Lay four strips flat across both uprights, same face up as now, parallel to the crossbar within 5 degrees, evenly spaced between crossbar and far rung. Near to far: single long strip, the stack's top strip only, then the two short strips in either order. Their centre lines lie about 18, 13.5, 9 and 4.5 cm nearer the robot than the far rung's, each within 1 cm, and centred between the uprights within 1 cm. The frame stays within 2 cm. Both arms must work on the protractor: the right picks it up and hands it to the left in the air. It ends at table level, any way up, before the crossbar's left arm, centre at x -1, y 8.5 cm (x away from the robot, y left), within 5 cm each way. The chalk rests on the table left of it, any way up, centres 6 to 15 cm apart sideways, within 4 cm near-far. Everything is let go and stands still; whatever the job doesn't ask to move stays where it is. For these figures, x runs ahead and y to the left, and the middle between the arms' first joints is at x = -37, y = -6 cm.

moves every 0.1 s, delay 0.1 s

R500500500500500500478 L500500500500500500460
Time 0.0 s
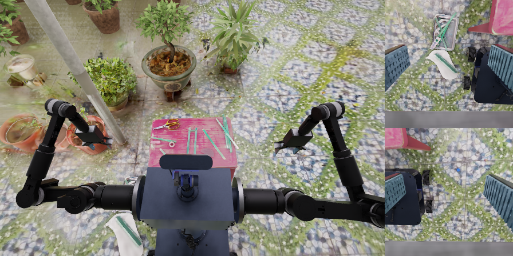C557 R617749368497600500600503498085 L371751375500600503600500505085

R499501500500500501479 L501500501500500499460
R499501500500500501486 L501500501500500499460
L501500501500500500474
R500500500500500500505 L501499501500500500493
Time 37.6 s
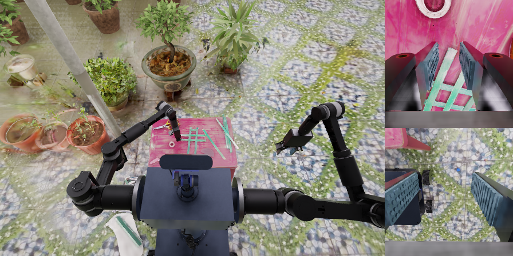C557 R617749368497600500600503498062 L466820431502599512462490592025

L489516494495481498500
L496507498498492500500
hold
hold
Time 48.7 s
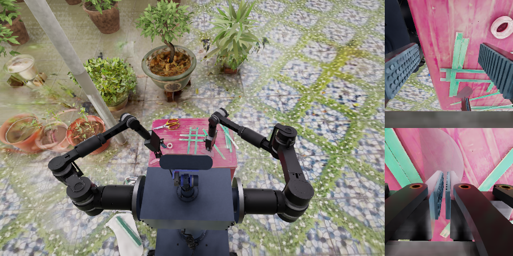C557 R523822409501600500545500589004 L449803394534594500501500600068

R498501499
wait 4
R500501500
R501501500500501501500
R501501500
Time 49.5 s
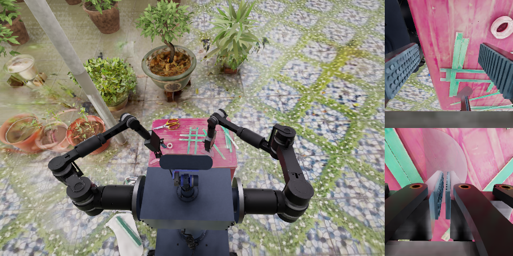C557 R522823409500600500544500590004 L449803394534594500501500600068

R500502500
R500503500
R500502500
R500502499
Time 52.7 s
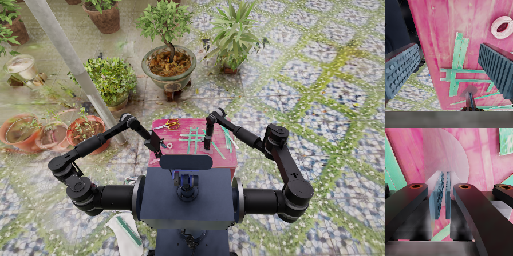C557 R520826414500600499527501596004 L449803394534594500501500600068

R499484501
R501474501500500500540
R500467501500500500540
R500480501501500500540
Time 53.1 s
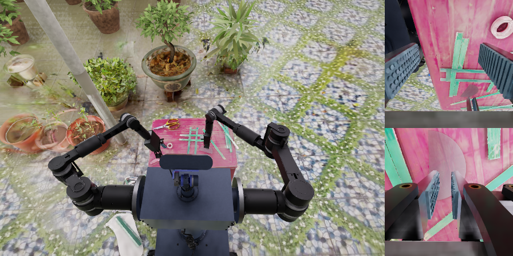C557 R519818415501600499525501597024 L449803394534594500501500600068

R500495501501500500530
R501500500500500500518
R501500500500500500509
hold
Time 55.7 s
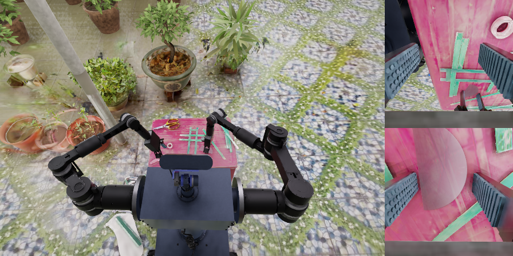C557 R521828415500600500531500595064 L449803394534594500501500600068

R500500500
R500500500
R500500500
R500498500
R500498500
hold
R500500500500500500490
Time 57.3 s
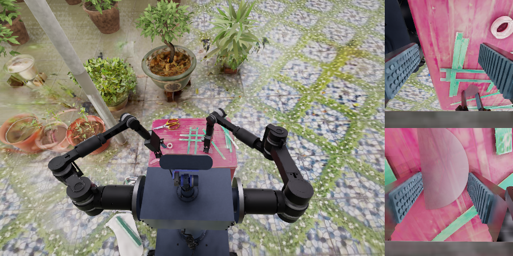C557 R520827415500600500531500595053 L449803394534594500501500600068

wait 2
R500497500502500506500
R500495501504500512500
R504499502503501508500
R504503501
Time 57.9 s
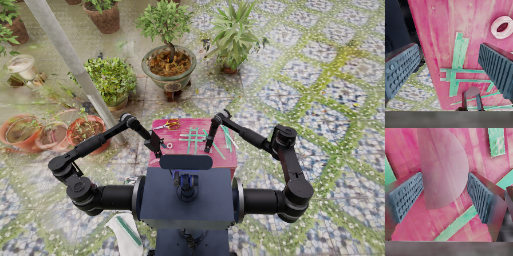C557 R521827416491599504531499595053 L449803394534594500501500600068

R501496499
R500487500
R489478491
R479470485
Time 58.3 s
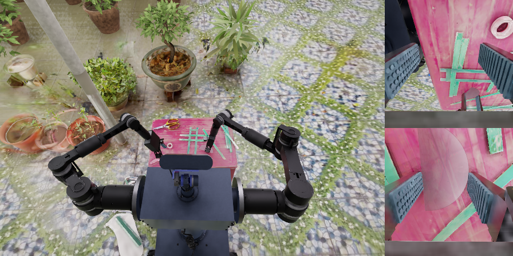C557 R520824415490599504532499595053 L449803394534594500501500600068

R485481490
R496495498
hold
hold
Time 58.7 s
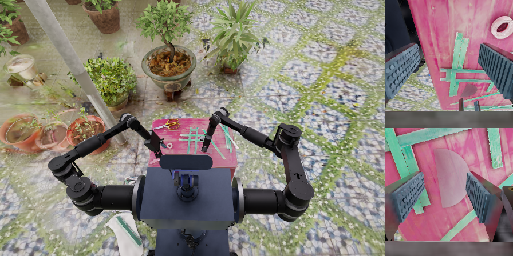C557 R515817411489599504531499595050 L449803394534594500501500600068

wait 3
R502503502499498498516
R504507502499497497516
R504507502499497497513
R504507502499497497500
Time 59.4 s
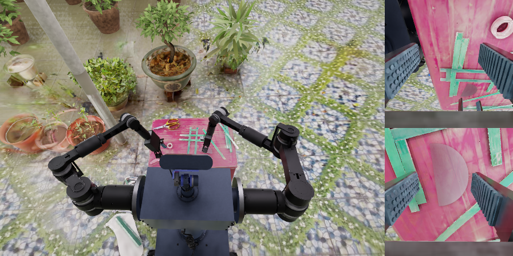C557 R517819413493600503528499596064 L449803394534594500501500600068

R503505502
R501505500499498498500
R501506500
R501505500
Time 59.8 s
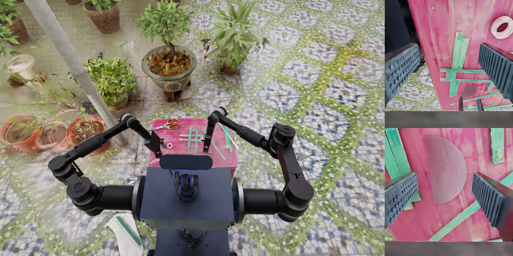C557 R518821413496600501526500597064 L449803394534594500501500600068

R502505501500499499500
R501504501
R500504500499499499500
R501504501
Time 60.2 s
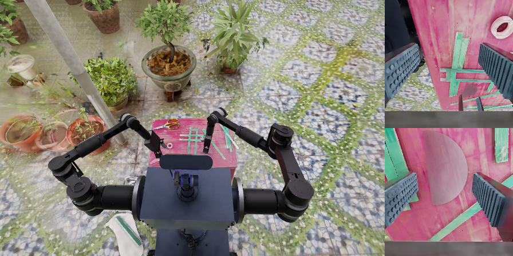C557 R519823414497600501524500597064 L449803394534594500501500600068

R500503500500499499500
R501502500
R501502501
R501503501500499499500
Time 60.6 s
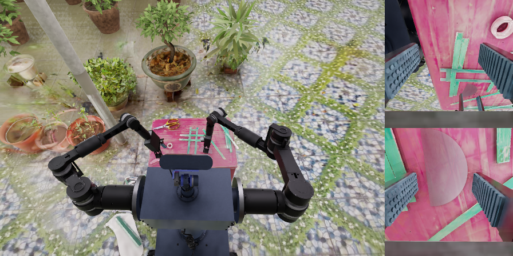C557 R519824414498600501524500597064 L449803394534594500501500600068

R500503500
R500502500
R501502500
R501502500499499499500
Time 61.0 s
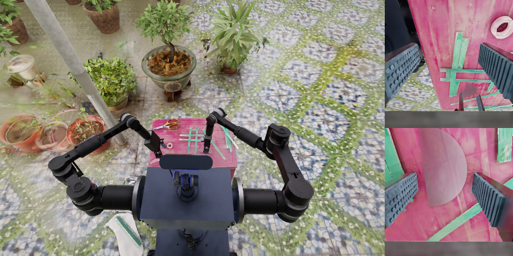C557 R519825414499600501523500597064 L449803394534594500501500600068

R500502500
R499502500
R500502500
R501502500
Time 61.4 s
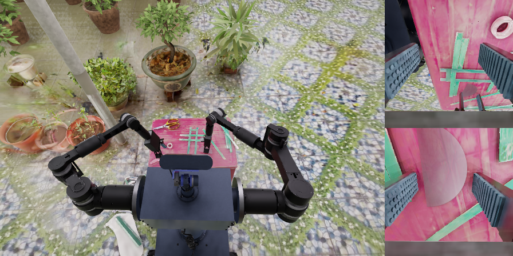C557 R520826414500600500522500598064 L449803394534594500501500600068

R501502500500499499500
hold
hold
hold
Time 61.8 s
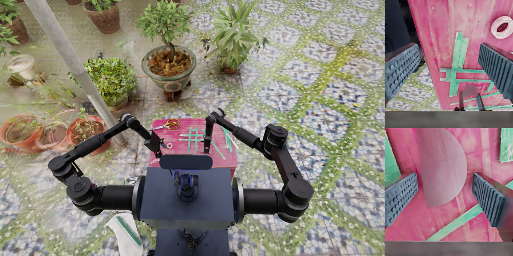C557 R520827414500600500521500598064 L449803394534594500501500600068

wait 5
R499501500
R498501500500499501500
R498501500
R499502501
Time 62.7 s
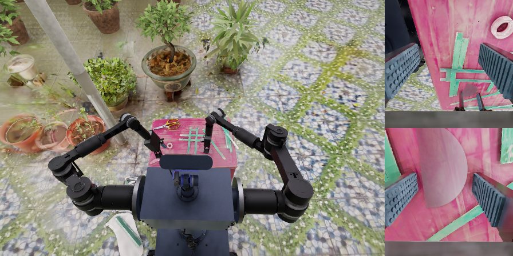C557 R519827414500600500520500598064 L449803394534594500501500600068

R498502500
hold
R499501500
R499502500
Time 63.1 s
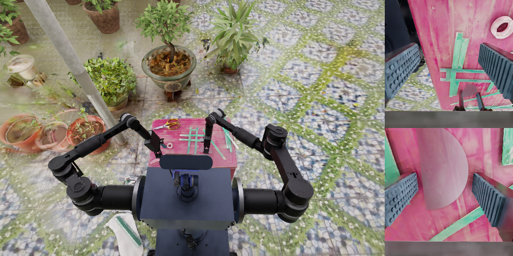C557 R519827414500600500520500598064 L449803394534594500501500600068

hold
R500502500
R500502500
R500502500
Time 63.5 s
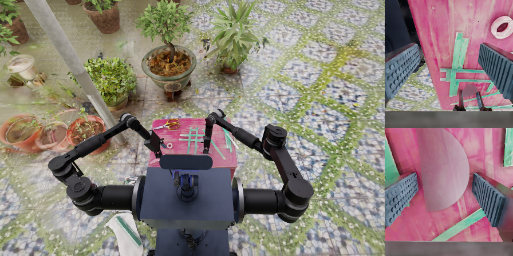C557 R519828414500600500520500598064 L449803394534594500501500600068

R500500500
R500500500
R501500500
R501499500
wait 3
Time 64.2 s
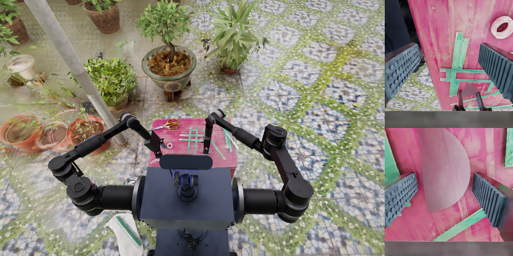C557 R519828414500600500520500598065 L449803394534594500501500600068

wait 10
R499501500
hold
hold
hold
hold
hold
hold
hold
hold
hold
R501501500
R501501500501500499500
hold
hold
hold
hold
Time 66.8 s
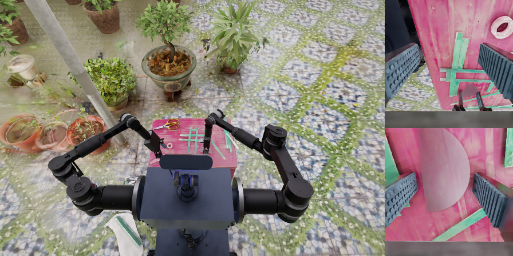C557 R519828414501600501520499598065 L449803394534594500501500600068

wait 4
R500499499499500500496
R500498500
R500498500500499500491
R500499500500499500493
hold
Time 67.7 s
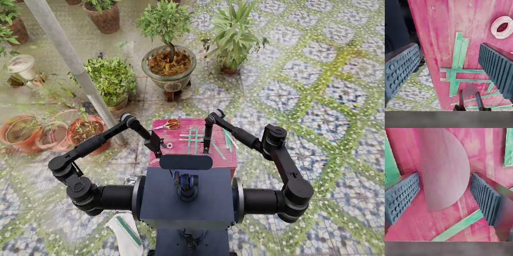C557 R519828413501600500519500598056 L449803394534594500501500600068

hold
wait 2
R500500500500500500494
R500500500500500500494
hold
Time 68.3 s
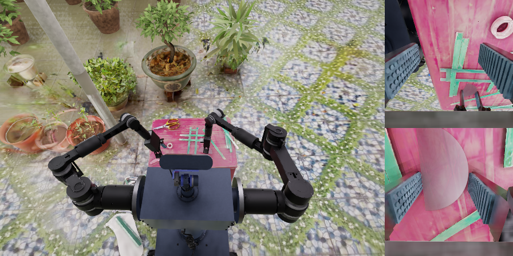C557 R519827414500600500519500598054 L449803394534594500501500600068

R500500500
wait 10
R500501500500500500504
hold
hold
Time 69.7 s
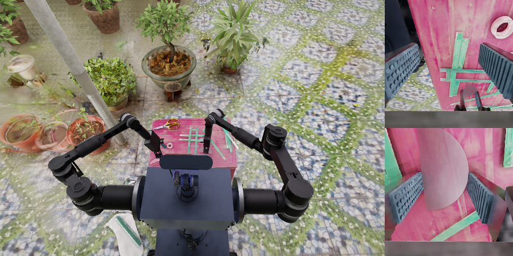C557 R519827414500600500519500598054 L449803394534594500501500600068

hold
hold
hold
hold
hold
hold
hold
hold
R501501500
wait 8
R500500500500500500495
R500500500500500500495
R499497500502500507500
R500494500503500513507
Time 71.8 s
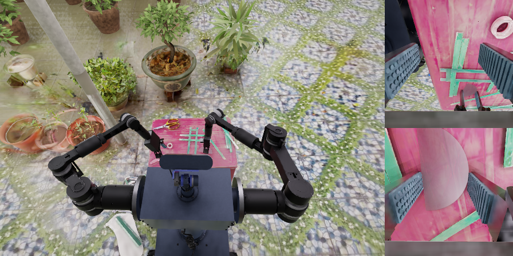C557 R518827414497600502519499598053 L449803394534594500501500600068

R504499501501501508500
R503504501
R500495501
R500486500
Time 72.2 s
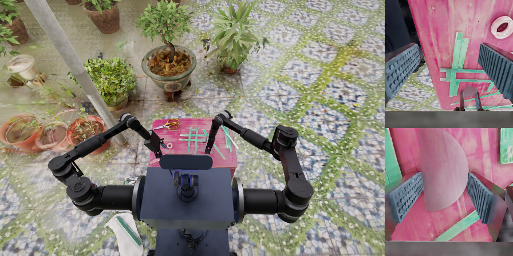C557 R519827414490599502520500598053 L449803394534594500501500600068

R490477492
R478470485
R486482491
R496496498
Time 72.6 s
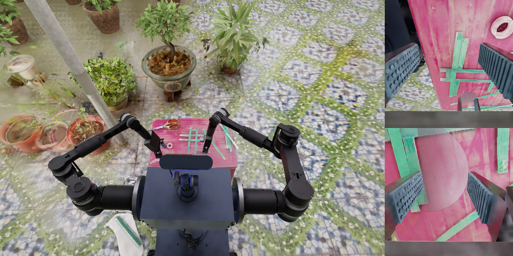C557 R514818410489599502520500598052 L449803394534594500501500600068

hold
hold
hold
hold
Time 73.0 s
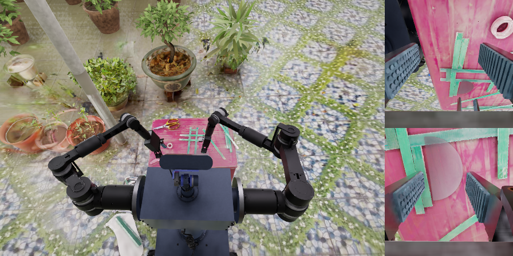C557 R513817410489599502519500598050 L449803394534594500501500600068

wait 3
R504502498500498498460
R508504496500497497460
R508505496499497497470
R508505497499498497490
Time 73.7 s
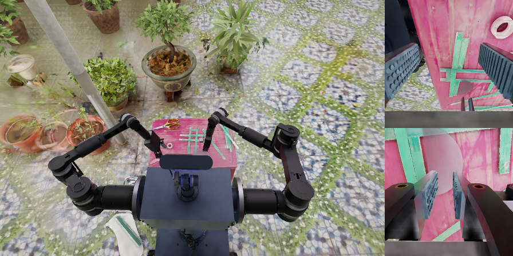C557 R515818409492600502517500598009 L449803394534594500501500600068

R507504497500498497507
R504502498500498499507
R502503498500499499505
R503504498500499498505
